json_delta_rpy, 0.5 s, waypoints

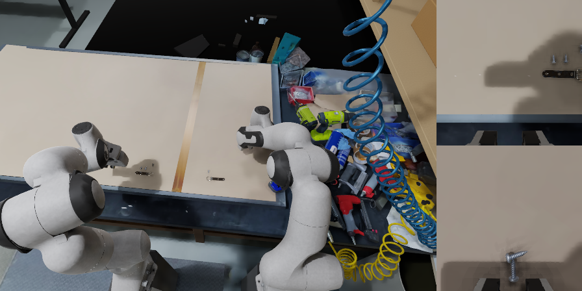R 638 -185 23, -3 0 -100, 60 -80 -2, 19. L 371 483 153, 0 0 -100, -1 -100 0, 19. Camera -127 -40 1154, 55 3 -83, 9 -100 2

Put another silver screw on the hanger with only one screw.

{"right": {"position": {"x": 1.5, "y": 0.5, "z": -4.2}, "rotation": {"roll": 0.1, "pitch": -0.3, "yaw": 0.1}, "grip": 0.36}, "left": {"position": {"x": 0.1, "y": 0.1, "z": -0.4}, "rotation": {"roll": -0.1, "pitch": 0.1, "yaw": 0.4}, "grip": 0.25}}
